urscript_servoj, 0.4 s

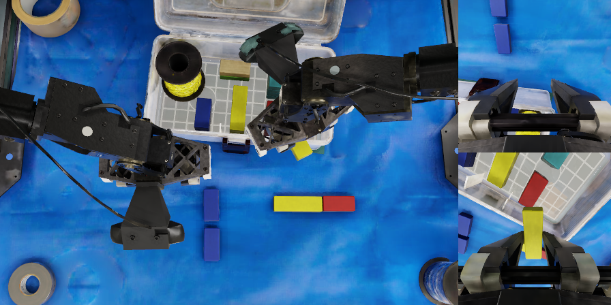R joints -3 9 16 1 66 59, 20 -94 112, 0 -1 -100, 45 -89 1, 26. L joints -7 6 21 0 61 81, -42 107 107, 0 -3 -100, -3 100 -3, 45. Camera -159 6 787, 21 0 -98, 0 -100 0
servoj([-0.0491, 0.1514, 0.2824, 0.0097, 1.1516, 1.0375]) # right
rq_move(151) # right
servoj([-0.1186, 0.0975, 0.3752, 0.0019, 1.0691, 1.4169]) # left
rq_move(72) # left

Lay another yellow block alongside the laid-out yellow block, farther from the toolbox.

servoj([0.0772, 0.0629, 0.3802, 0.0116, 1.1231, 0.9234]) # right
rq_move(199) # right
servoj([0.0389, 0.0681, 0.3858, -0.0008, 1.1204, 1.5970]) # left
rq_move(69) # left
